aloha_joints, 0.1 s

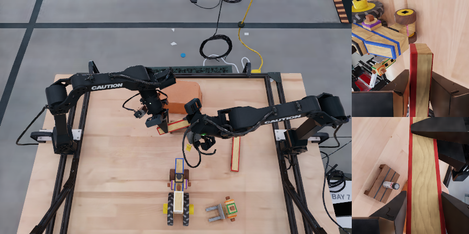R joints 5 93 74 -33 27 -42, 42 -35 206, 41 58 -70, 63 37 68, 31. L joints 22 111 90 -59 46 -165, 30 44 172, -62 -37 -69, 76 -10 -64, 16. Camera -298 -4 1021, 41 1 -91, 0 -100 -1
[0.379, 1.939, 1.572, -1.034, 0.797, -2.884, 0.19, 0.084, 1.626, 1.293, -0.579, 0.476, -0.725, 0.39]

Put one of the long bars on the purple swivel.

[0.378, 1.939, 1.572, -1.034, 0.797, -2.884, 0.37, 0.084, 1.626, 1.292, -0.578, 0.476, -0.725, 0.00]
